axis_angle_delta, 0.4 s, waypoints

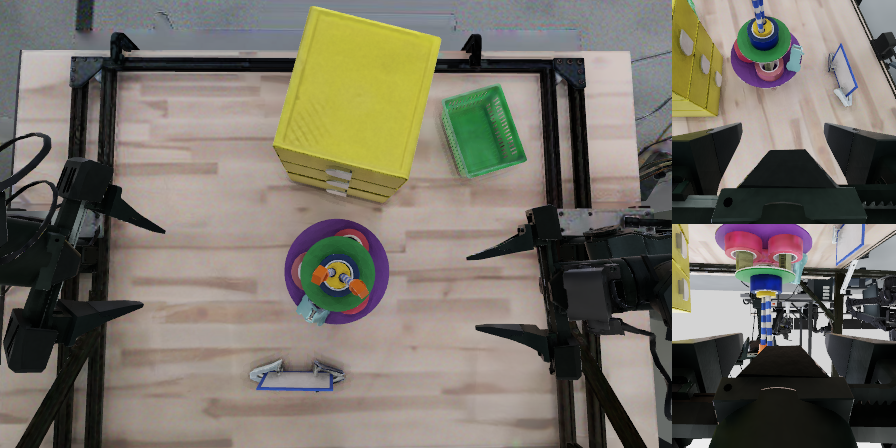R -46 -179 256, -9 93 -34, -100 -10 -1, 78. L -13 205 301, -16 -59 -79, -97 26 1, 78. Camera 1 3 699, 8 -2 -100, 0 -100 2

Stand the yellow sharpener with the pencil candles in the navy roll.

done
